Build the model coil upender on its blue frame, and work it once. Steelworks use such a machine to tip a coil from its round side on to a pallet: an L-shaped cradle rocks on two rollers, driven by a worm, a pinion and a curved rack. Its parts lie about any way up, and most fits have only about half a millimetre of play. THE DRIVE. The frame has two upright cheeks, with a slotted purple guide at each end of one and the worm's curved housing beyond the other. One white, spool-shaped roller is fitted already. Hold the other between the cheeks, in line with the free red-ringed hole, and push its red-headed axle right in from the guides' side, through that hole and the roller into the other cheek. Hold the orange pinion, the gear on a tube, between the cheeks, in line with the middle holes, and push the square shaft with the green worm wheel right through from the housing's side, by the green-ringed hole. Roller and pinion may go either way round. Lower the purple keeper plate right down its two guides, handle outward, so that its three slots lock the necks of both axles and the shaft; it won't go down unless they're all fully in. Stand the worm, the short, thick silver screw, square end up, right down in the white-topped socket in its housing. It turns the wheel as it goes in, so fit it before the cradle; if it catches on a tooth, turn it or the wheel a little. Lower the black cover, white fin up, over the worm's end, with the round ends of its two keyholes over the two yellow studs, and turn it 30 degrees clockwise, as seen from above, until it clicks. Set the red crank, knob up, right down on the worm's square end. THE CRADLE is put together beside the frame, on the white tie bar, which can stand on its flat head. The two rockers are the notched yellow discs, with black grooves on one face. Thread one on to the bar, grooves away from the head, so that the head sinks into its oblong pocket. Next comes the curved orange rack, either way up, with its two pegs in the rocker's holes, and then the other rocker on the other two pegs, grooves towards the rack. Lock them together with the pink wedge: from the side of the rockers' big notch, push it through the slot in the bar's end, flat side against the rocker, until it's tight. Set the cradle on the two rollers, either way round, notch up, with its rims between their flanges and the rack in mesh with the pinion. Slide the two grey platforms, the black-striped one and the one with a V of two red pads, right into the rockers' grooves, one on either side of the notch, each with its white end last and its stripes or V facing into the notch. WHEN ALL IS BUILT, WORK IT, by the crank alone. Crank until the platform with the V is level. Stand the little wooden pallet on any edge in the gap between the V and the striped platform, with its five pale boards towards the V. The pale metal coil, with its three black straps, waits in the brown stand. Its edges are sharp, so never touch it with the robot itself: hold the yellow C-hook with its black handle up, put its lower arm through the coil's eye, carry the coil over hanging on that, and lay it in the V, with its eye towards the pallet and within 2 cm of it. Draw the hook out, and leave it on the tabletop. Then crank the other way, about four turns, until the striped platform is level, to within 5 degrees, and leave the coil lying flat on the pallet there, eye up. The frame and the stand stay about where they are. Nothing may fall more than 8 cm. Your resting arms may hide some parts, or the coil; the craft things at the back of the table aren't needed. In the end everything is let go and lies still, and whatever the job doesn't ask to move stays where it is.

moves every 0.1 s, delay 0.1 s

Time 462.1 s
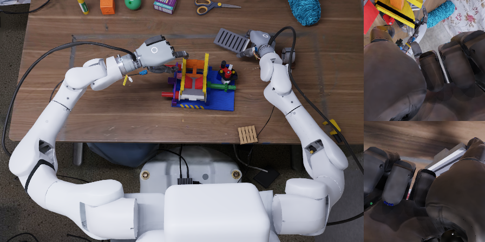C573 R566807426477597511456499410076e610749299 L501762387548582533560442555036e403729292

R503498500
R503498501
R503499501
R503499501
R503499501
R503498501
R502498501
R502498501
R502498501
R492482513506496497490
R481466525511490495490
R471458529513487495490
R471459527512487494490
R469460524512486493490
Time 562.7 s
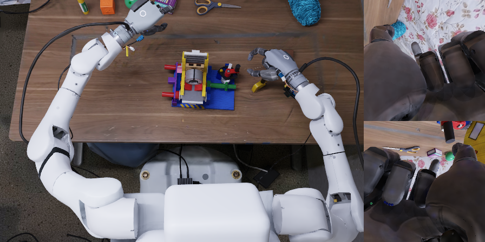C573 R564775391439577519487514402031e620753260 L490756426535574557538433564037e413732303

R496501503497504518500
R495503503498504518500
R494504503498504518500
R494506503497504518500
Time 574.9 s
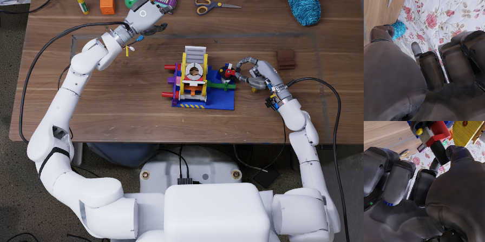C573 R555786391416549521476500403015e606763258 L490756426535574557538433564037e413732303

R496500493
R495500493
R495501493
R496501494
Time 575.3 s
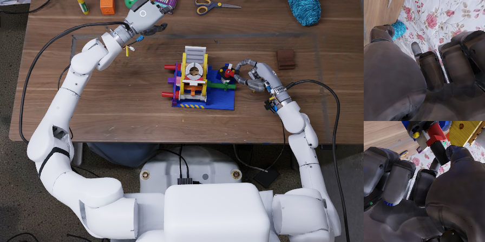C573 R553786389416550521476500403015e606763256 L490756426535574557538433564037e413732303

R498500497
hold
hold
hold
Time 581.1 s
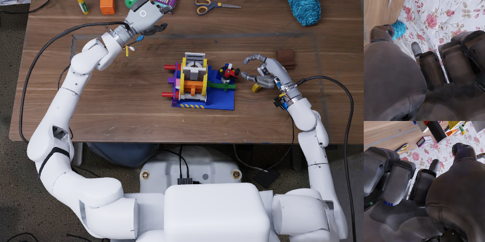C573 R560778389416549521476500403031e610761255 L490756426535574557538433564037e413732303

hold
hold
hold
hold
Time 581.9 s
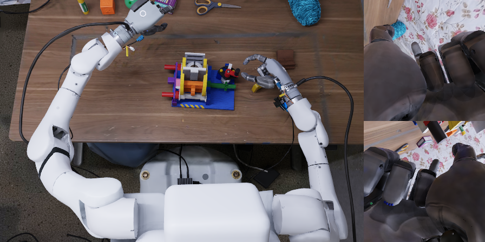C573 R560778389416550521476500403031e610761255 L490756426535574557538433564037e413732303

hold
hold
hold
hold
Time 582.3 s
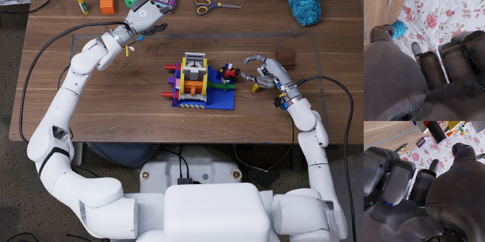C573 R560778389416550521476500403031e610761255 L490756426535574557538433564037e413732303

done
